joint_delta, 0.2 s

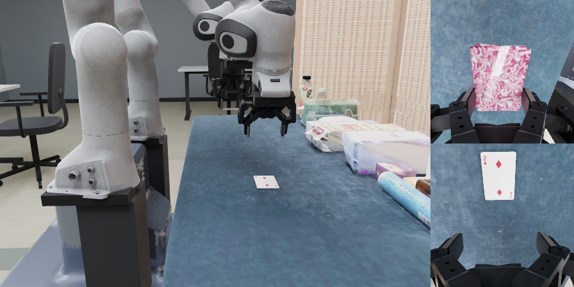R joints 24 -4 -22 -154 37 145 15, 401 -186 131, 0 37 -93, -100 -1 0, 85. L joints -1 -19 -22 -162 -13 141 18, 320 124 153, -6 0 -100, -96 -27 6, 53. Camera 265 -1096 366, 0 96 -28, 100 -1 -1

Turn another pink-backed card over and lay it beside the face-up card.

R490487475516567421429499 L463495575513395485637460
